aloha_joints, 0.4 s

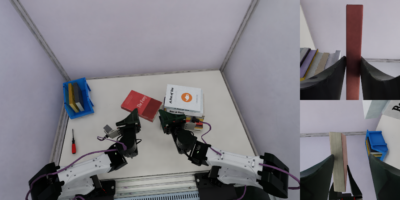R joints 59 62 32 27 48 92, 267 -56 272, 98 20 -5, -4 -3 -100, 56. L joints -64 70 35 36 -67 -91, 281 73 289, 100 7 0, -1 4 100, 21. Camera -101 14 976, 54 -2 -84, -7 -100 -2
[-1.111, 1.222, 0.612, 0.628, -1.174, -1.590, 0.24, 1.030, 1.088, 0.552, 0.464, 0.833, 1.610, 0.64]

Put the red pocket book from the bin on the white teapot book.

[-1.128, 1.229, 0.607, 0.618, -1.111, -1.568, 0.00, 1.081, 1.040, 0.577, 0.412, 0.842, 1.619, 0.65]
